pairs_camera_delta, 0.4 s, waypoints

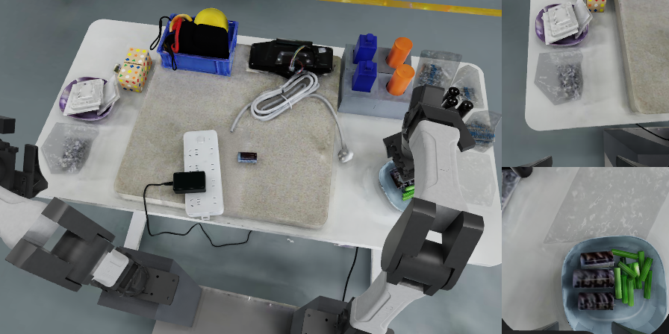R 346 0 891, 35 27 90, 28 89 -37, 61. L -456 32 757, 14 -15 98, 97 20 -11, 73. Camera 873, 0 -42 -91

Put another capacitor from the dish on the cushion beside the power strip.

R: position x=+9 y=+2 z=+3 rotation rx=+1.0 ry=-0.9 rz=-0.8 grip=+1 | L: position x=+0 y=+0 z=+0 rotation rx=+0.0 ry=+0.1 rz=+0.0
